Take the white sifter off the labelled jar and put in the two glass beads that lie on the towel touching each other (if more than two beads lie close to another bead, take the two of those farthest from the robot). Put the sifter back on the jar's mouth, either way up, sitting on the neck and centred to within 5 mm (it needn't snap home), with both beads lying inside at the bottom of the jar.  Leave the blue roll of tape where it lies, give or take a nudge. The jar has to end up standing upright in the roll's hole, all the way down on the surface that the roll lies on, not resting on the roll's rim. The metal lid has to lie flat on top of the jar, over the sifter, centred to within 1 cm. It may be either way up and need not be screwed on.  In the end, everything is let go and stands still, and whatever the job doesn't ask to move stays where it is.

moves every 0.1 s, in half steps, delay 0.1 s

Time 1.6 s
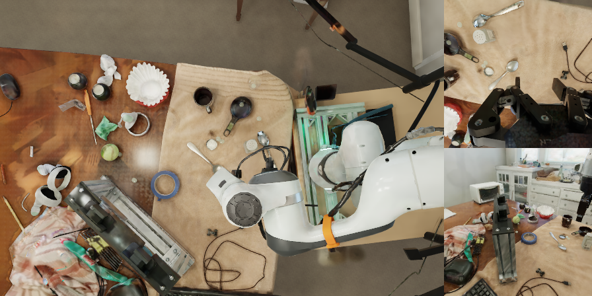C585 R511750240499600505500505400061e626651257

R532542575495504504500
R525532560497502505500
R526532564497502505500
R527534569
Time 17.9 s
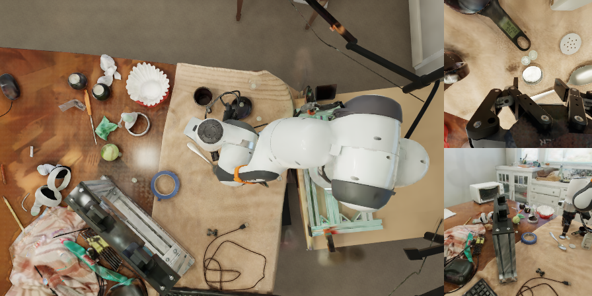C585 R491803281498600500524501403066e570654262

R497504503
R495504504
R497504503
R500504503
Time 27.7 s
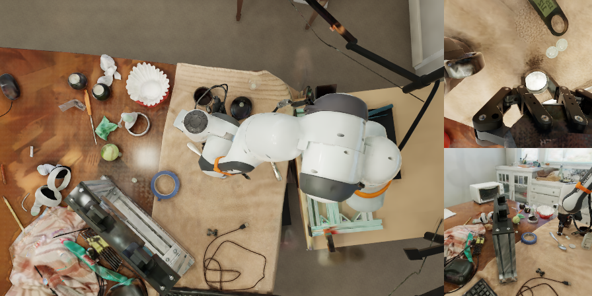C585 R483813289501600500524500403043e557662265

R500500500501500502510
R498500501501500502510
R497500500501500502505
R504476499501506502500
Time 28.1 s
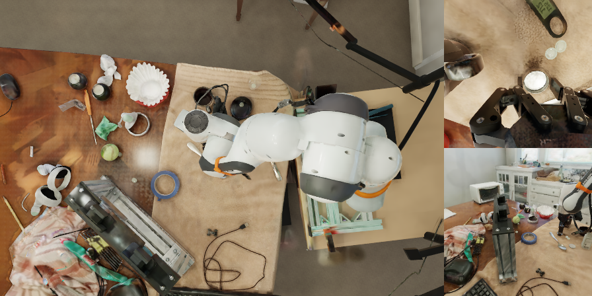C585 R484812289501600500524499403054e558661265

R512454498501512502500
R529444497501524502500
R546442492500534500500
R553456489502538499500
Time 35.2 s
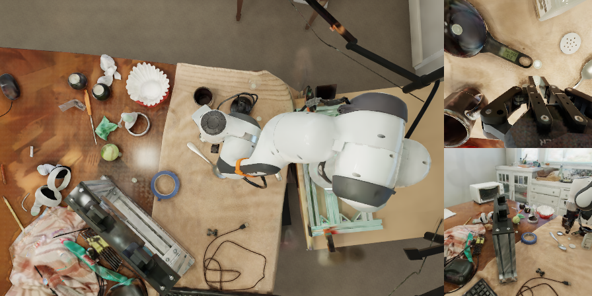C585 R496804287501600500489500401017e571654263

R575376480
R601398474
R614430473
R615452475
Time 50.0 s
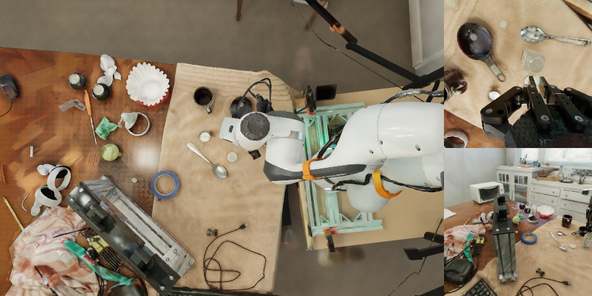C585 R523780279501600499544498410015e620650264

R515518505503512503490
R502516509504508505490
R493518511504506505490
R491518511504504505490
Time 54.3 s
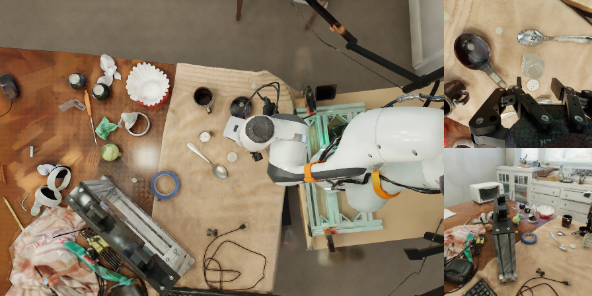C585 R523782278499600500535500406056e619649262

R436550444500516497500
R443578454500514497500
R449592462500512497500
R460594471500510497500
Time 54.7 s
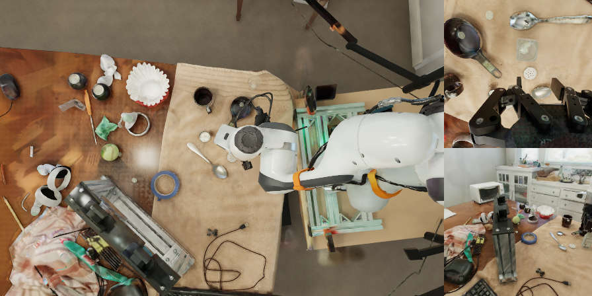C585 R517784273499600500530500405056e612648262

R466586476500508497500
R470576481500508500500
R474564482500508500500
R479548481501506502500
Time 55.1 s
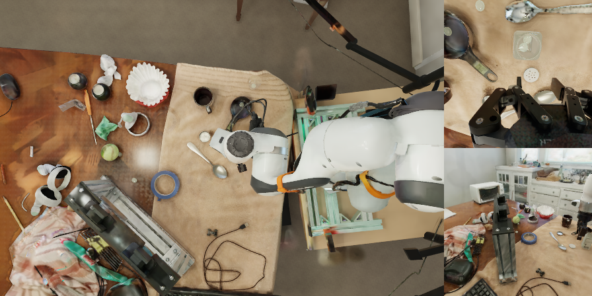C585 R514795271501600500528499404056e596648262

R480540483
R482534482
R484534482
R486536480
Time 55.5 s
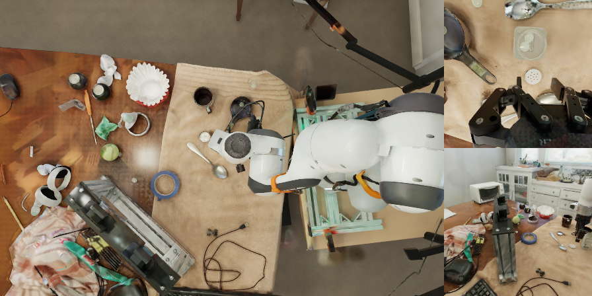C585 R513799271502600500527500404056e589649261

R486536480
R486538480
R487532482
R486526483
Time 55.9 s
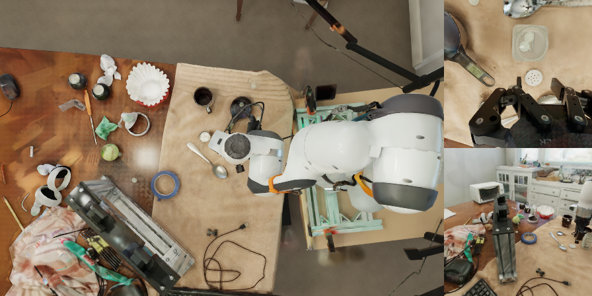C585 R513802271502600500527500404056e586649261

R486520483
R486516483
R487516482
R489516483
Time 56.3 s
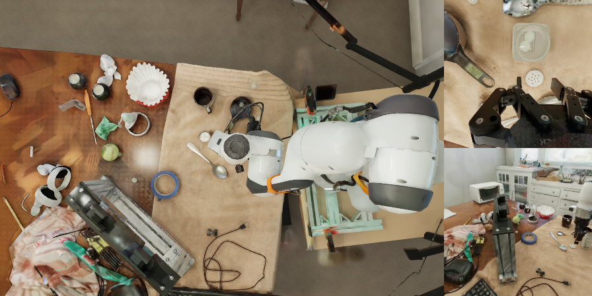C585 R512803271502600500526500404056e584649261

R493514485
R495512491
R496506495
hold
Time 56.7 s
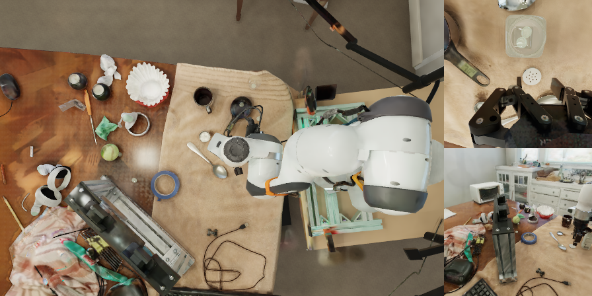C585 R511805269501600500526500403056e582650260

hold
R500496500
R501496502
R503496500
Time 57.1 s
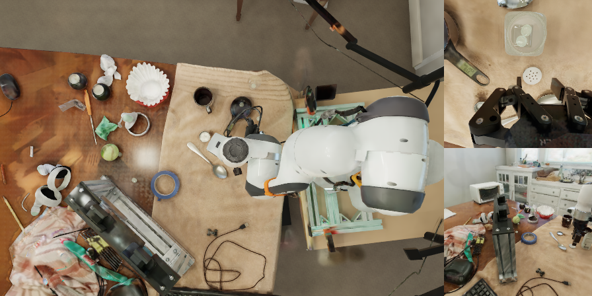C585 R510805268500600500525500403056e581650260

R503496500
R503496500
R503496500
R503496500
R503496500
R503496500
R503498500
R503498500
R504498502
R506500500
R506500500
R506514500
R504524502
R503530503
R498536504
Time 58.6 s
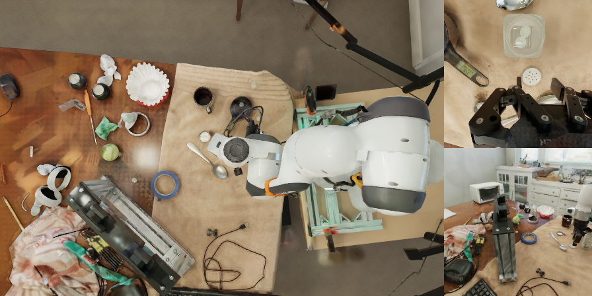C585 R511806268501600500525500403056e581650260

R495534504
R493534504
R493534504
R490534503
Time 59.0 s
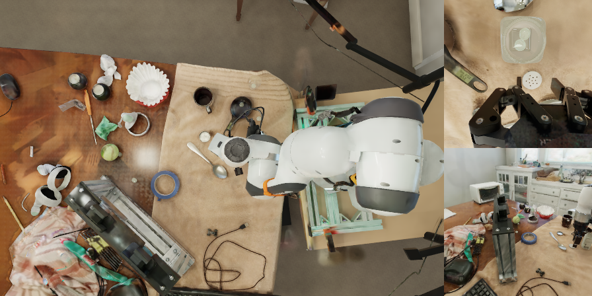C585 R512808268501600500524500403056e579651260

R490536503
R490532503
R490528506
R488522508
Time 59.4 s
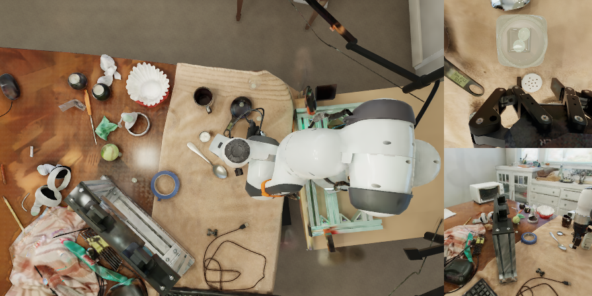C585 R512811268501600500524500403056e576652260

R488518508
R487514506
R487514506
R488514508
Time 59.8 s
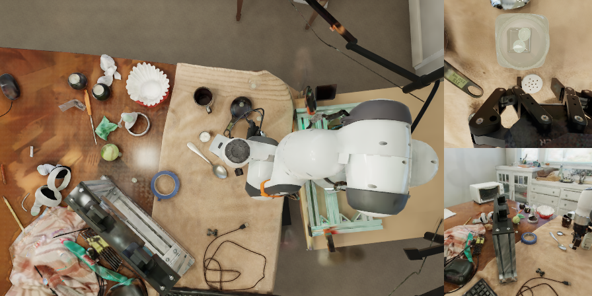C585 R512812268501600500524500403056e575652259

R491512508
R494508505
R497502503
hold
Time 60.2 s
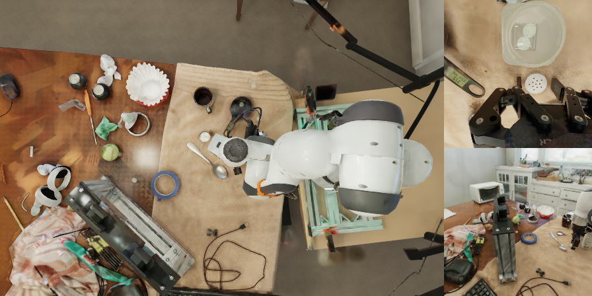C585 R511814269501600500525500403056e572653259

R500496497
R503496497
R503496497
R502496499
R502496499
R502496499
R502496499
R502496499
R502496499
R503496497
R503496497
R504496499
R504498499
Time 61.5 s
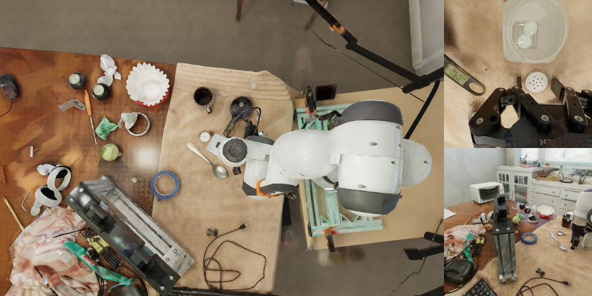C585 R510813269500600500526500403056e571653259

R506500498
R504500499
hold
hold
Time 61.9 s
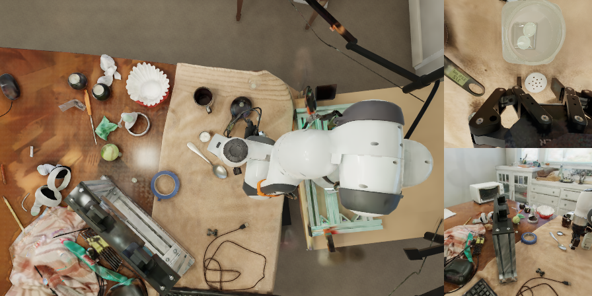C585 R511813269500600500526500403056e572653259

hold
hold
R500500500499500498460
R500500500499500498460
R500500500499500498460
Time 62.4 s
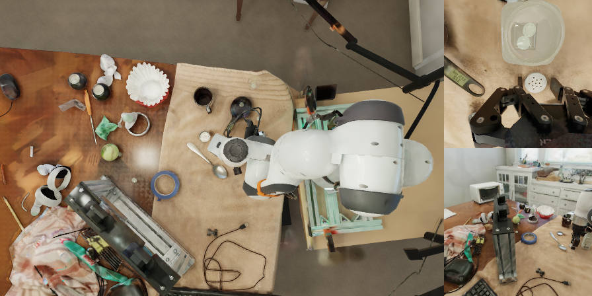C585 R511813269500600500525500403048e572653259

R500500500499500498460
R500502500499498498462
R501502502500498500462
R501470502500498500462
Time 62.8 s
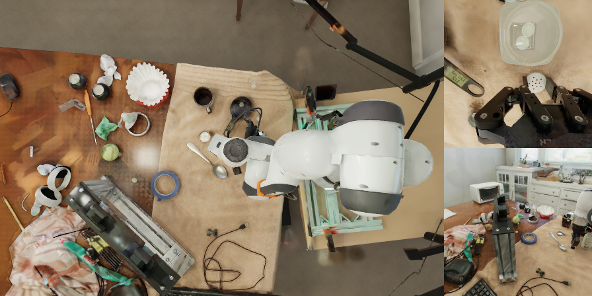C585 R511813269500600500525500403038e573653259

R501438502
R504396505
R505364509
R512346514
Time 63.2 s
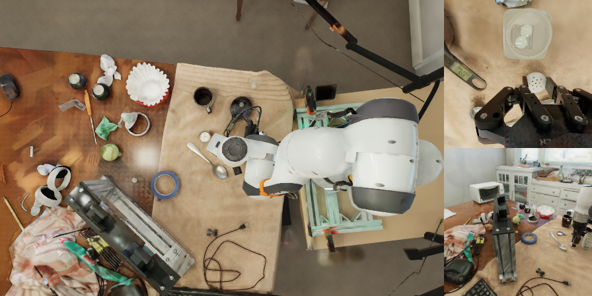C585 R511806268502600499526499404038e580651260

R521340519
R548362535
R570388548
R578440552
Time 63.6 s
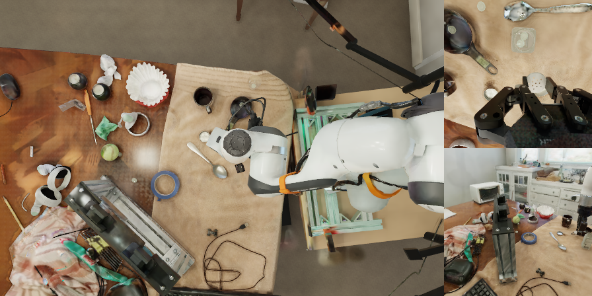C585 R513785271502600498527498404038e605648261

R573480545
R560508536
R546520529
R528516521
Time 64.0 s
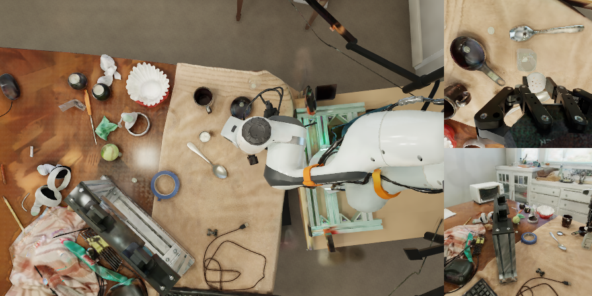C585 R522779276501600498525498403038e621650261

R516518518
R506518516
R501522517
R499524517504498505490
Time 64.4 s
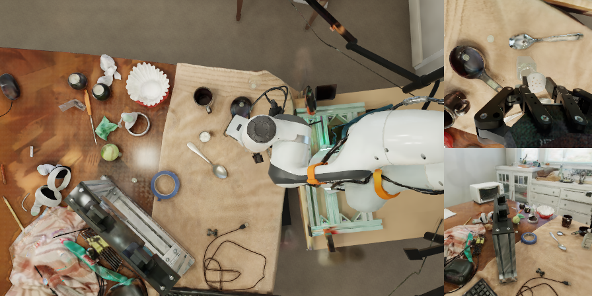C585 R527782277502600498525498403038e623650261

R497526518504498505490
R497528518504498505490
R494526518504498505490
R492522518
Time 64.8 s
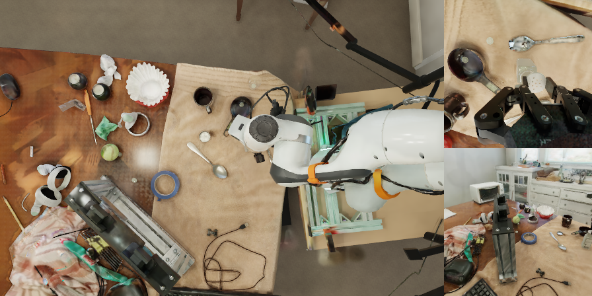C585 R528783277502600498525497403038e623650261

R490516516
R489514515505498503490
R489512515505498503490
R489512515505498503490
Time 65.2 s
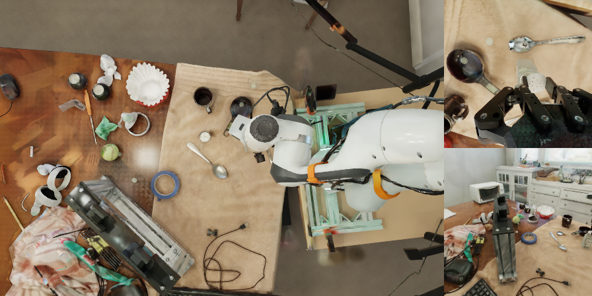C585 R529784278502600498525497403038e622650261

R490512513
R494510508
R495506504
hold
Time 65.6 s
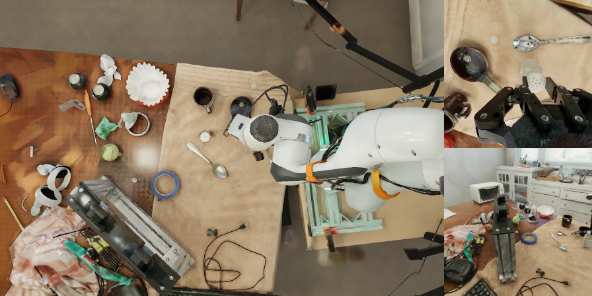C585 R528786280501600500526500404038e620649262

R497498500
R499494498
R497494497
R497494497
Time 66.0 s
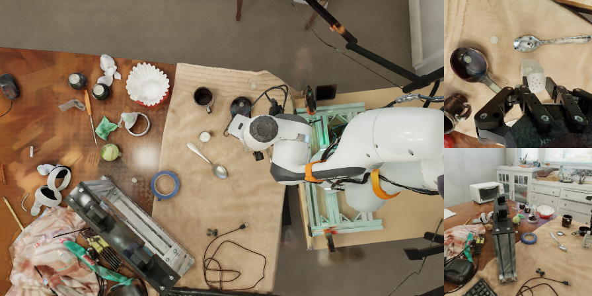C585 R528787280501600500526500403038e619649262

R497494497
R497494497
R499496498
R500496497
R500496497
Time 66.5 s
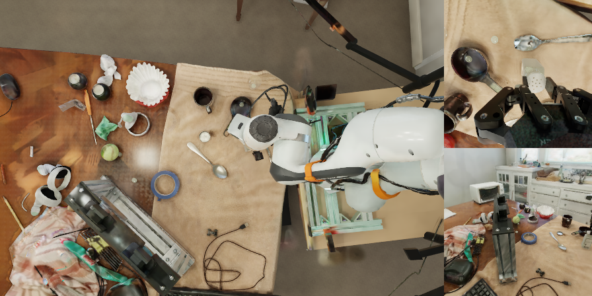C585 R527786280500600500525500403038e619649262

R502498496
R502498496
R503500497
R504500499
R504500499
R504500499
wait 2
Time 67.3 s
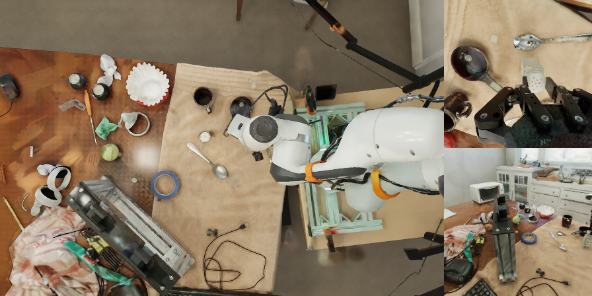C585 R527786280500600500526500403038e619649262

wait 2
R503504500
R506510500
R506516500
R506522500
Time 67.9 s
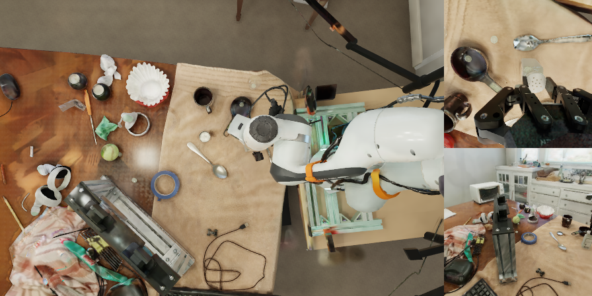C585 R527786279501600500526500403038e620649262

R504522502
R500518503
R497516505
R494514505
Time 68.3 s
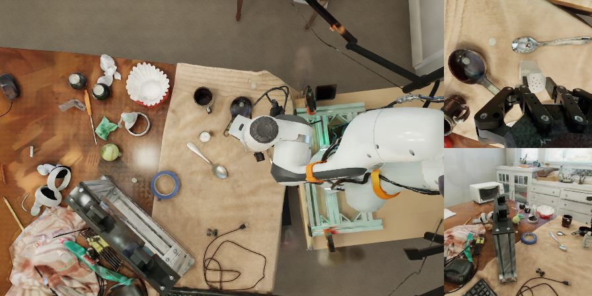C585 R529787279502600500526499403038e619649262

R494514505
R494514505
R495514504
R498510504
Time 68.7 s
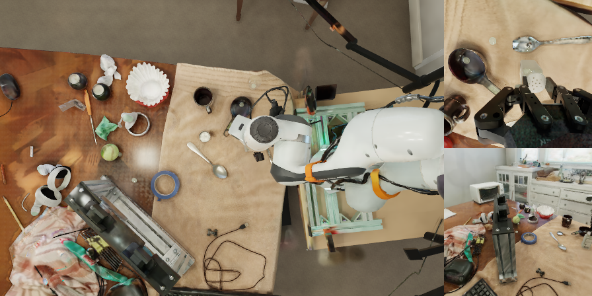C585 R528788279501600500526500403038e619649262

R501508502
R503504500
hold
hold
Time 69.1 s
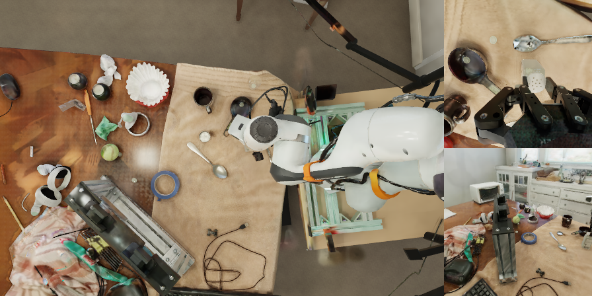C585 R527789280500600500525500403038e617649262

R503502500500500500527
R503502500500500500527
R503502500500500500527
R503500500500500500520
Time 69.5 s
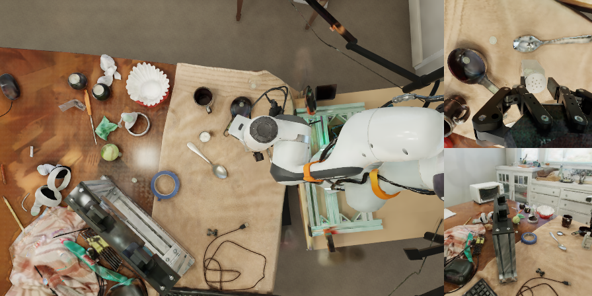C585 R528789279501600500526500403049e617649262

R498508501500502500510
R497518503
R497526503
R498528501
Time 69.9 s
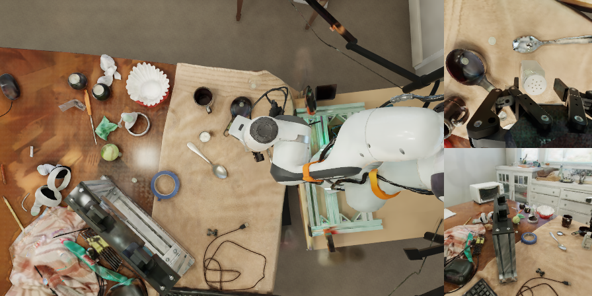C585 R528790279500600500525500403064e615649262

R498520501
R496516501
R496514501
R496516501498504501500
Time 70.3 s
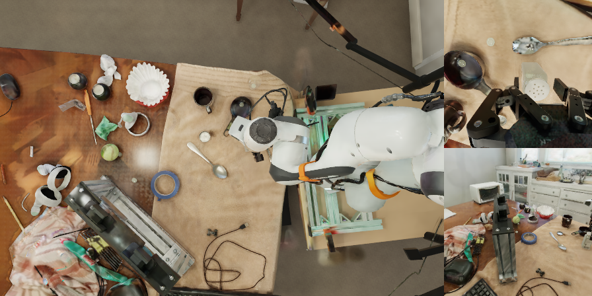C585 R528794280501600500525500403064e610648263

R496518501
R497514500
R497510497
R496504495
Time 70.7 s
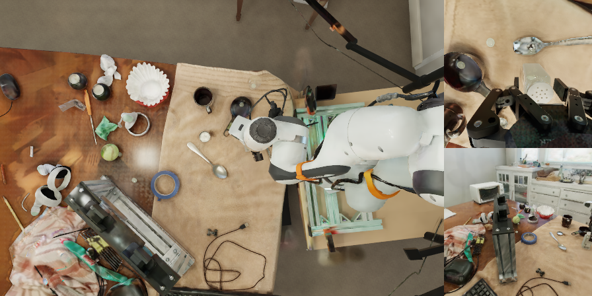C585 R528796280501600500524500403064e607648263

R496500495
R496498495
R495496494
R495496494
R496496495
R496496495
R496496495
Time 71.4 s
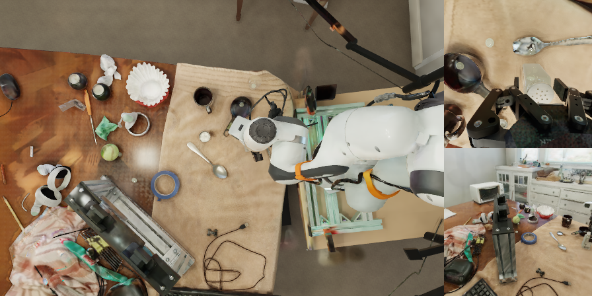C585 R528797280501600500524500403064e606648263

R496496498
R497496500
R498496501
hold
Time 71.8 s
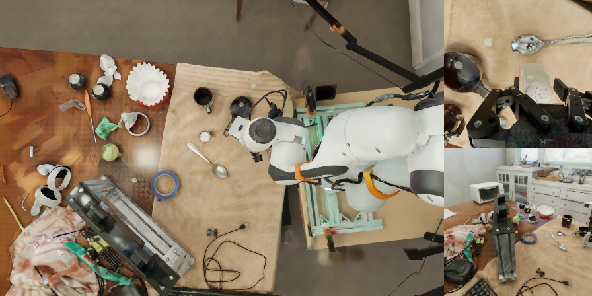C585 R528797279500600499523499403064e606648263

hold
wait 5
R503502500502498499460
R503502500500498497460
R503502500500498497460
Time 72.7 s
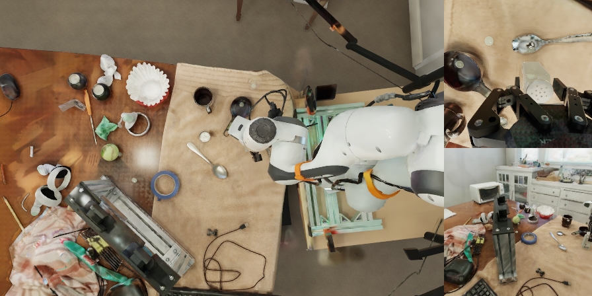C585 R527797280500600500523500403061e607648263

R503502500500498497460
R503502500502498499460
R503502500502500499460
R486482493502500499460
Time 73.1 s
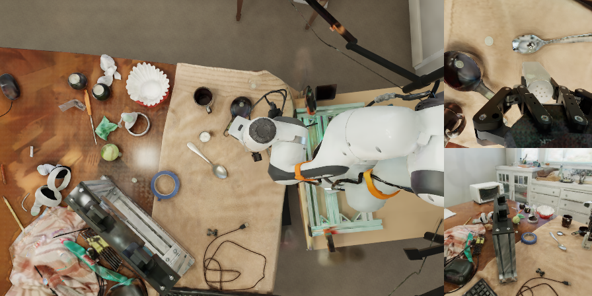C585 R527797280500600500523500403042e607648263

R470464486
R445450476
R425440467
R416442464
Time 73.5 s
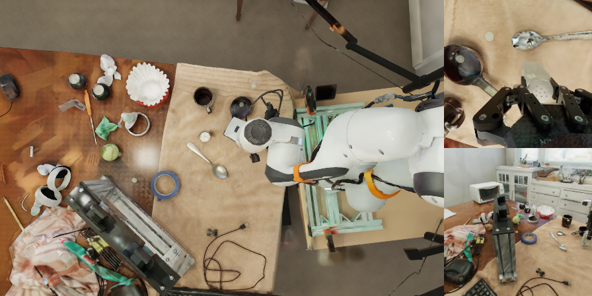C585 R524793278501600500525500403042e607648263

R414446461
R411452460
R409456462
R424472470
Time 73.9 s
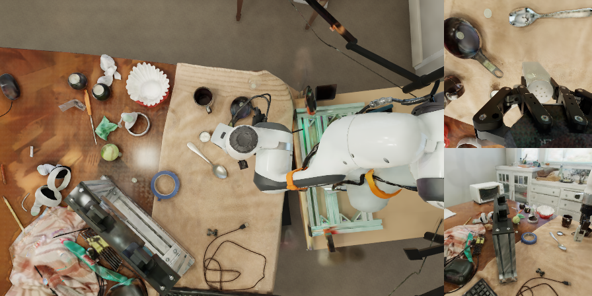C585 R513784272500600500526500403042e606648262

R423476471
R419478470500506497490
R409474465500506497490
R422478470
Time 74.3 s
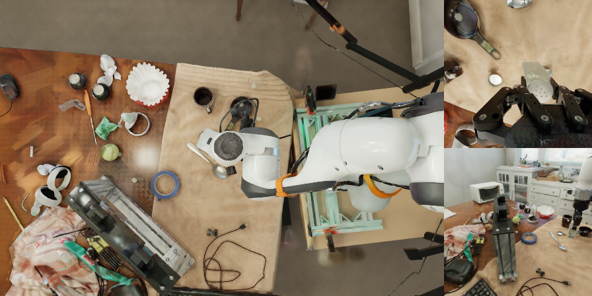C585 R503779268500600500526500403042e602648261

R417478468
R415478468500506497490
R406474464500506497490
R420480471500506500490
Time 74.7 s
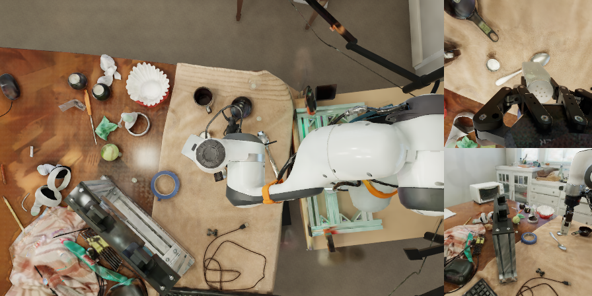C585 R493775263500600500526500403042e595648260

R417482468500506500490
R415482468502506499490
R408478463500506497490
R417482468500506497490
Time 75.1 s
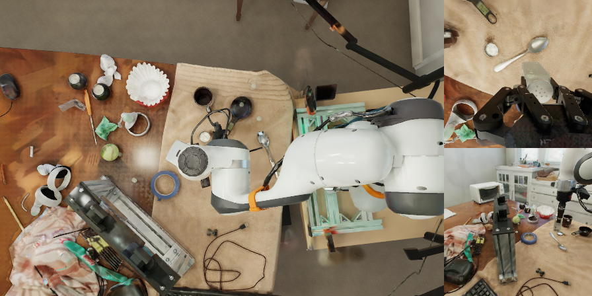C585 R484771259500600500526500404042e590648259

R413488466499506498490
R408494466499508498490
R401494461500508500490
R413498466502506499490
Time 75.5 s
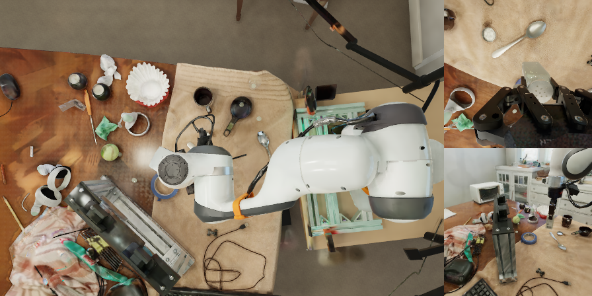C585 R472767254500600499526500404042e581650257

R412514465502506499490
R409530465500506497490
R404542464500508497490
R418540472499508498490
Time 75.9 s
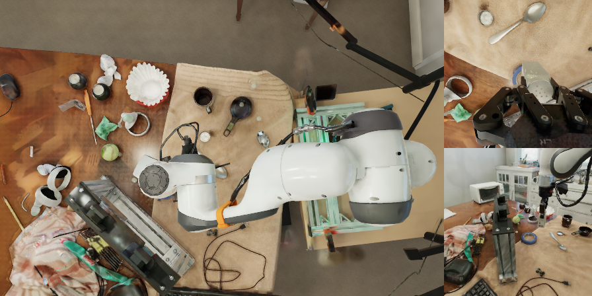C585 R462767249500600500527500404042e572653255

R428558475499506498490
R439570481499506498490
R445574481500506500490
R451560486500506503490
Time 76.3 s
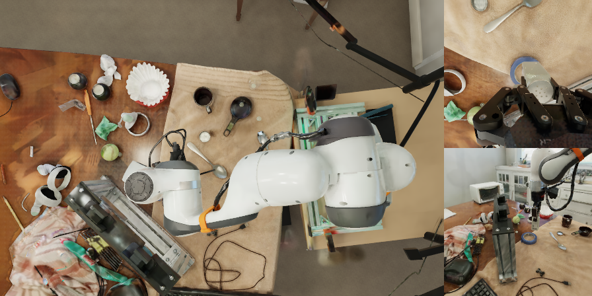C585 R454774245502600500526500404042e562658253

R458556488498506504490
R464550491500508506490
R469546495500508506490
R472542495500508506490
